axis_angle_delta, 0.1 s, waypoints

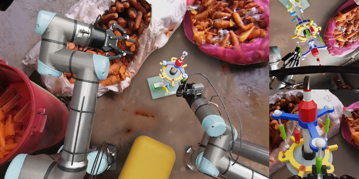R 394 -154 358, 74 16 -66, 19 -98 -2, 10. L 472 107 594, -1 -86 -51, 92 -21 33, 41. Camera 139 92 1265, 24 0 -97, 0 -100 0

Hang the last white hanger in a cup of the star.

right position: 0.8 0.4 0.0; rotation: -0.11 -0.93 -0.36 0.1; gripper: 0.0
left position: 0.0 0.0 0.0; rotation: 0.30 -0.82 -0.49 0.3; gripper: 4.0
